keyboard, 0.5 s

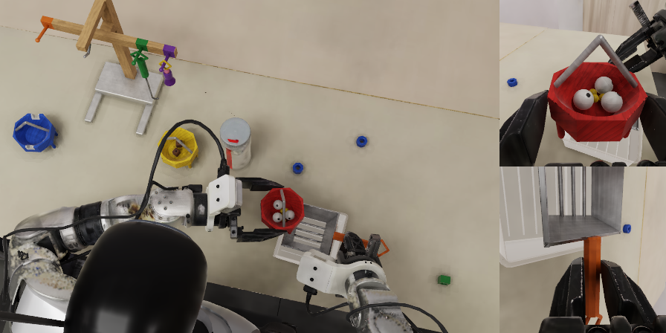R 157 916 219, -5 67 74, 18 -73 66, 12. L 43 876 257, 99 16 4, 4 -1 -100, 64. Camera 992, 0 94 35, 100 0 0

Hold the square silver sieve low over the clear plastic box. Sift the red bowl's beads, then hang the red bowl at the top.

R> x12 L> r1 x41
